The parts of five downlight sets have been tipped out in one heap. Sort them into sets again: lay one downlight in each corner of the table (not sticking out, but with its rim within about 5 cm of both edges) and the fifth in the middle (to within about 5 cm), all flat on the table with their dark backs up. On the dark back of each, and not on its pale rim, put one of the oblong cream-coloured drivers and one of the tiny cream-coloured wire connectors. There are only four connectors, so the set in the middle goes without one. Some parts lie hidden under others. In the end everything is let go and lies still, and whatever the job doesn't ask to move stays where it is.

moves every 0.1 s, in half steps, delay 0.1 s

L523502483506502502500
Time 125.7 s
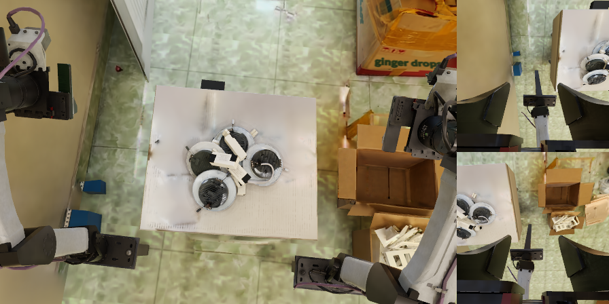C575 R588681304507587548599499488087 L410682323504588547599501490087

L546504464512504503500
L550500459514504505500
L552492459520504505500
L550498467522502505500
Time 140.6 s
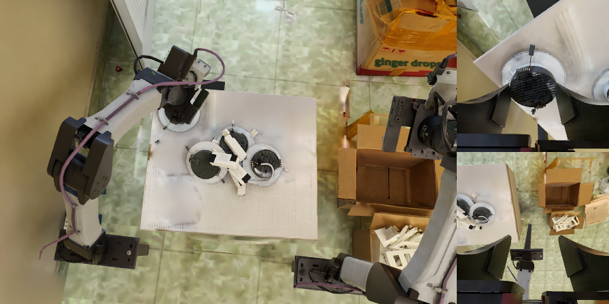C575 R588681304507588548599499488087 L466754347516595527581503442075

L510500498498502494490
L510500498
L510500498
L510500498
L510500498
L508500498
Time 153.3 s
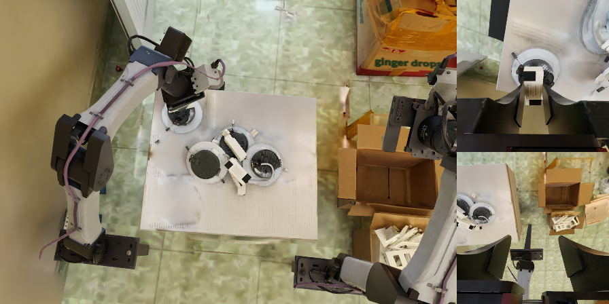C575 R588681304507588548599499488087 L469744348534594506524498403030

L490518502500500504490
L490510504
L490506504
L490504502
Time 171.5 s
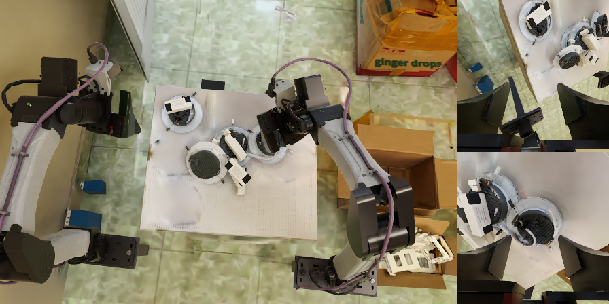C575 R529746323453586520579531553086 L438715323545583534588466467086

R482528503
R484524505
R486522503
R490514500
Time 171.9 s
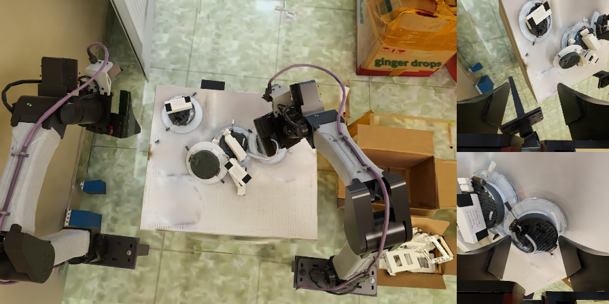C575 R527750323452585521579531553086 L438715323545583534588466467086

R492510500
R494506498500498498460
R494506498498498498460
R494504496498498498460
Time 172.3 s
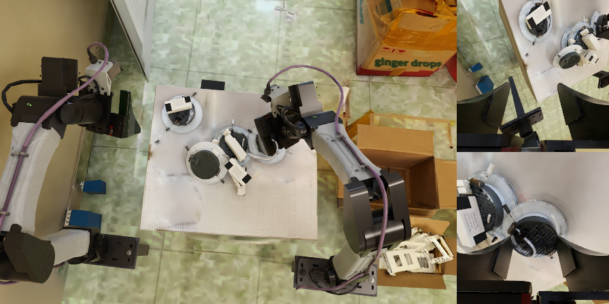C575 R527751323452585522579531553075 L438715323545583534588466467086

R494504498498498498460
R494504498498498498460
R508482502
R522460505
R537436514502498496490
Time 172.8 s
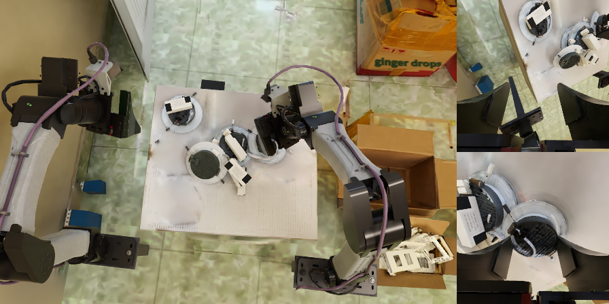C575 R527750323452585521579532553075 L438715323545583534588466467086

R547416526506498492490
R552428545505504480490
R551448554502510468490
R551478564500514456490
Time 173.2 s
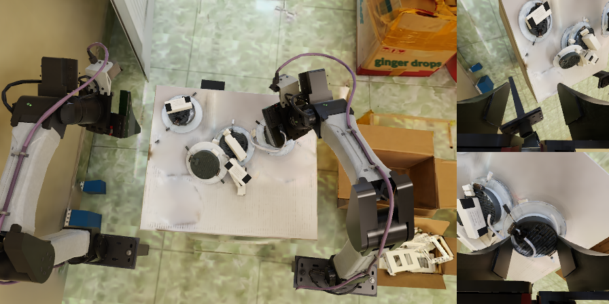C575 R533741330457587525582526551075 L438715323545583534588466467086

R557510561496518452490
R550520538492516458490
R536518530498514466490
R521510529505512474490
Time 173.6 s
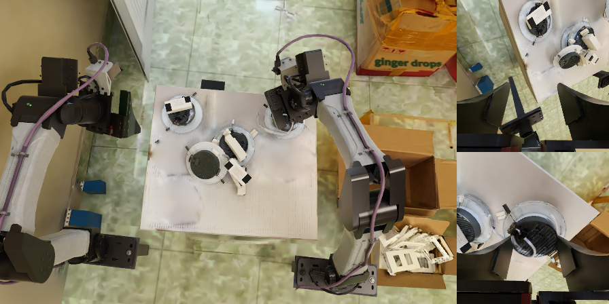C575 R539745339474593525589512545075 L438715323545583534588466467086

R512506537509510480490
R508506542511508483490
R506498540513506487490
R505496530511504489490
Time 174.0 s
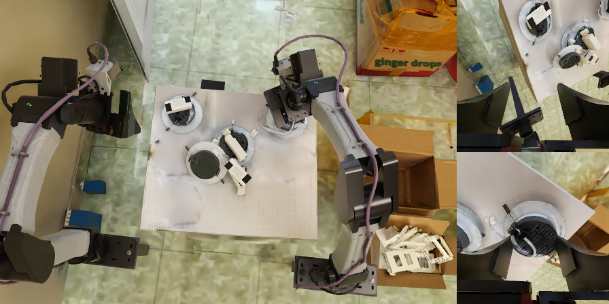C575 R540749341482595526591506542075 L438715323545583534588466467086

R501494524510502492490
R501500516508502494490
R501506512506500494490
R500508508504500494490
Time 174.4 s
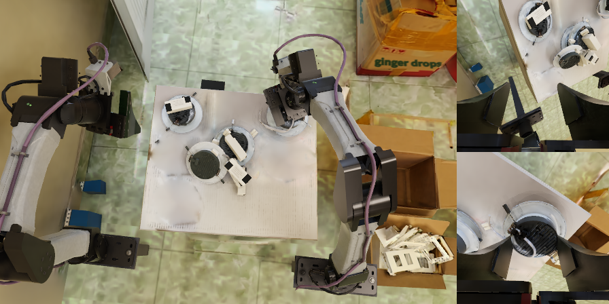C575 R540749343482594529591504541075 L438715323545583534588466467086

R498510508504500494490
R496508508504500494490
R498506508504500494490
R500504506504500494490
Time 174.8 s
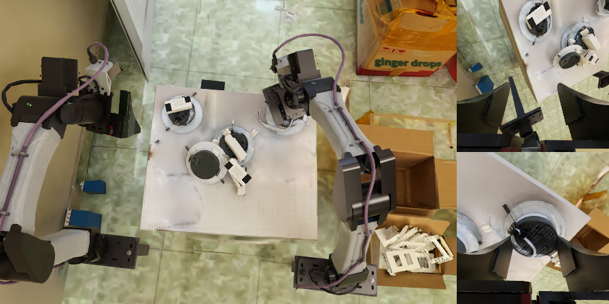C575 R539750344482594530591504542075 L438715323545583534588466467086

R502502504504500492490
R504504504502502492490
R504502504502502492490
R504502504502502494490
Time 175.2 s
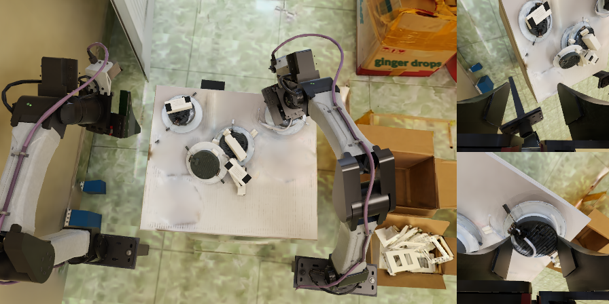C575 R539750344482594530591504542075 L438715323545583534588466467086

R504502504502500494490
R504500504502500494490
R504502504502500494490
R504500504502500494490
R504502504502500494490
R504502504502500494490
R504500504502500494490
R504502504502500494490
R504502504502500494490
R504502504502500494490
R504502504502500494490
R504502504502500494490
R504500504502500494490
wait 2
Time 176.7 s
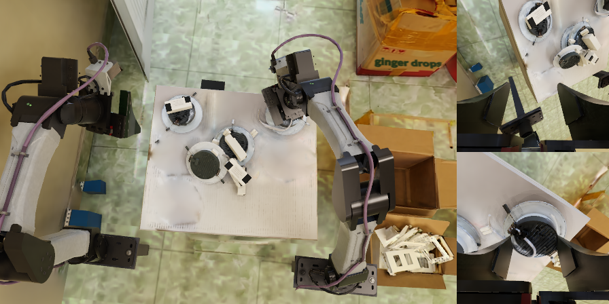C575 R540750344484594530591502542075 L438715323545583534588466467086

R500498502
hold
R500496502
R500498502
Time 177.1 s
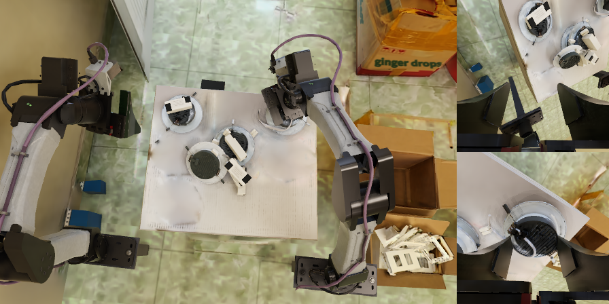C575 R540750344485594530591501542075 L438715323545583534588466467086

hold
R502504496
R504510490498500500490
R505514486
R503512486
R504508492
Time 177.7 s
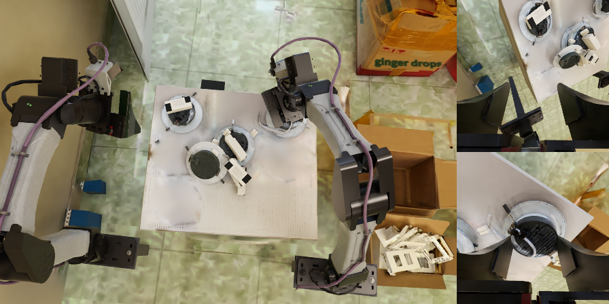C575 R540753342485595529591502542075 L438715323545583534588466467086

R502504496
R502500500
R500500502
R500496502504502502514
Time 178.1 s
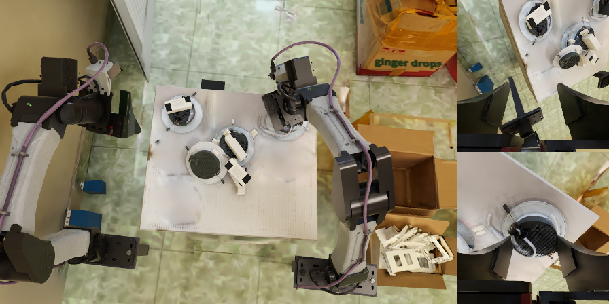C575 R540755341485595529591502542075 L438715323545583534588466467086

R500494500502502502513
R502494500502502502512
R502494498
R502494498
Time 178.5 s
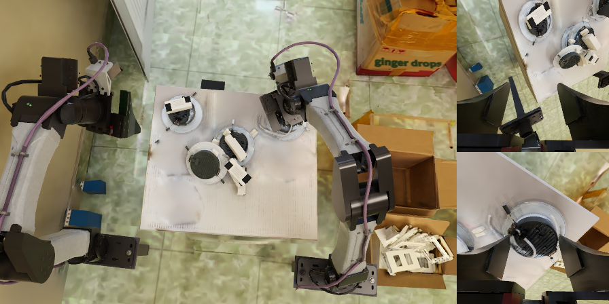C575 R540755342485594530591501542087 L438715323545583534588466467086

R502494496
R502494496
R502468494
R504442492
R500410490502500502500
R494378490508498502500
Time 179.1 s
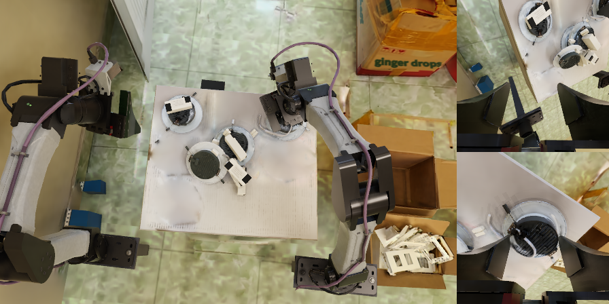C575 R541755340485595527591502542087 L438715323545583534588466467086

R477376473512494503500
R463394448514490503500
R465426436510490502500
R462448428508488502490
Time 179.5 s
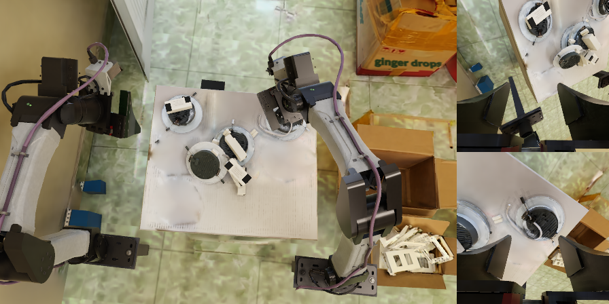C575 R535740336482592534589500546087 L438715323545583534588466467086

R461452434510490504490
R457444440516488505493
R451432444520488507491
R449428448522488507491
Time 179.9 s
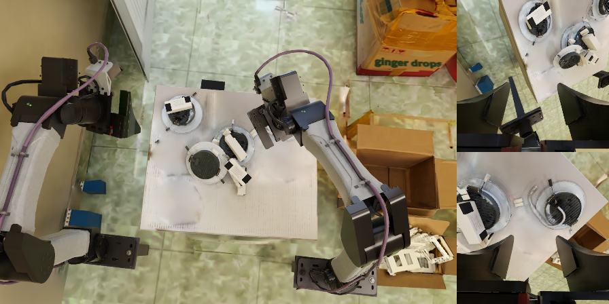C575 R528736324478591534584500554074 L438715323545583534588466467086

R451432446520490507494
R468452462514494505500
R474456457512494505491
R474456451510494504491
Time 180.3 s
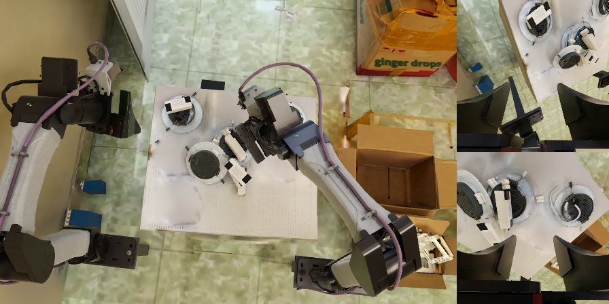C575 R521729317474589538580498560065 L438715323545583534588466467086

R467450436512492503495
R473452449510494504500
R473458447512494503493
R469464445514494503493
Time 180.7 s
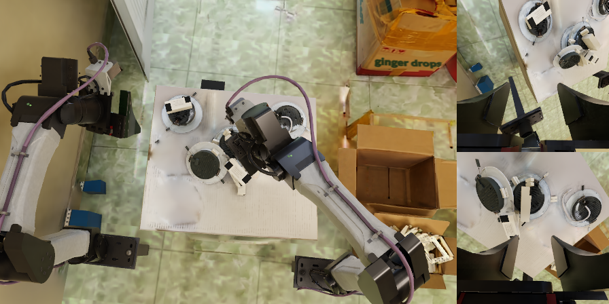C575 R514724309469586541576496565058 L438715323545583534588466467086

R467470444514492503495
R468484454514492507500
R477498473514496507500
R483510483514498507500
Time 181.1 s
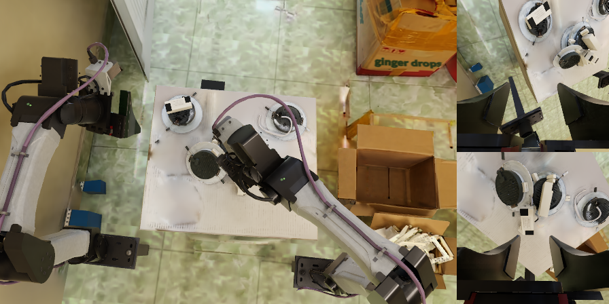C575 R508725299467585541571494570053 L438715323545583534588466467086

R482502491512498507500
R484496501512500509500
R484488509512502509500
R489492511510502507500
